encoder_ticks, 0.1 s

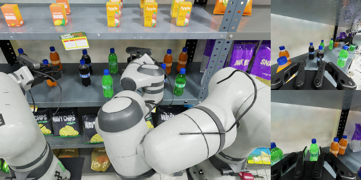R joints -67 -96 111 -139 13 193 93, 594 -86 155, 95 -27 -17, -27 -96 1, 50. L joints -56 -93 123 -157 40 177 81, 486 337 151, 75 -63 -18, -64 -77 1, 49. Camera -328 13 690, 76 -5 -64, -5 -100 2
1290,956,3312,462,2197,4249,3111,50,1414,995,3448,265,2501,4060,2974,49

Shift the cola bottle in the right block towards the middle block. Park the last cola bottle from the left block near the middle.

1341,974,3325,418,2202,4242,3116,50,1468,1001,3447,254,2488,4062,2986,50
